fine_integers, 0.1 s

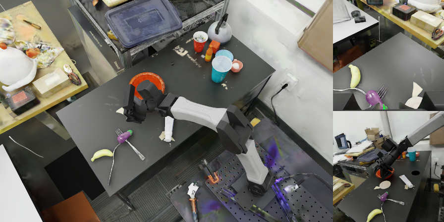R 542 221 142, 57 61 -55, 73 -68 1, 33. Camera 100 398 1071, 35 -30 -89, -64 -77 1
54197,22137,14214,-22660,-9935,-12314,3335

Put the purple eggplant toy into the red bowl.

53118,22262,11224,-21505,-13003,-10600,3901
